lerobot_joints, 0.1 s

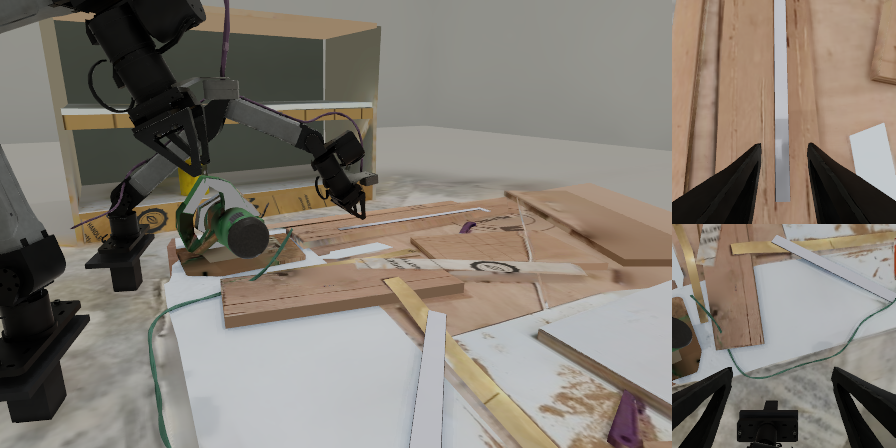R joints -13 75 90 -79 -5 -12, 273 -275 292, 44 0 -90, 2 -100 1, 90. L joints 0 141 118 -35 -10 -15, 600 257 60, 52 18 -83, 30 -95 -1, 41. Camera 371 -874 381, 14 95 -29, 99 -15 0
{"right_j1.pos": -12.9, "right_j2.pos": 74.8, "right_j3.pos": 89.7, "right_j4.pos": -79.4, "right_j5.pos": -5.3, "right_j6.pos": -12.4, "right_grip.pos": 100, "left_j1.pos": -0.3, "left_j2.pos": 140.7, "left_j3.pos": 117.7, "left_j4.pos": -35.0, "left_j5.pos": -10.3, "left_j6.pos": -14.8, "left_grip.pos": 46}

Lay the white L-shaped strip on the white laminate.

{"right_j1.pos": -12.9, "right_j2.pos": 74.8, "right_j3.pos": 89.7, "right_j4.pos": -79.4, "right_j5.pos": -5.3, "right_j6.pos": -12.4, "right_grip.pos": 100, "left_j1.pos": 0.2, "left_j2.pos": 143.2, "left_j3.pos": 121.9, "left_j4.pos": -38.0, "left_j5.pos": -9.6, "left_j6.pos": -15.0, "left_grip.pos": 45}
